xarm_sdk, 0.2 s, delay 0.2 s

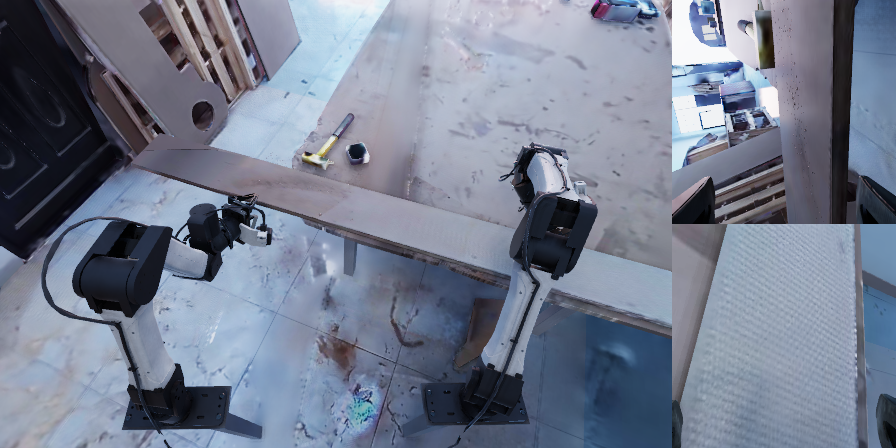R 356 -573 80, -42 -60 -68, -90 19 39, 98. L 469 193 69, 85 -43 -30, -26 16 -95, 69. Camera -97 -28 837, 55 0 -83, -1 -100 -1
right.set_servo_cartesian([355.6, -573.1, 79.9, 150.5, -38.4, -82.8])
right.set_gripper_position(850)
left.set_servo_cartesian([468.5, 192.7, 69.1, -107.7, 1.4, -117.1])
left.set_gripper_position(601)

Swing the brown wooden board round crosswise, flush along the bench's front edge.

right.set_servo_cartesian([383.1, -594.0, 113.3, 163.5, -48.1, -90.9])
right.set_gripper_position(846)
left.set_servo_cartesian([465.1, 218.7, 39.2, -114.7, 0.0, -110.8])
left.set_gripper_position(602)
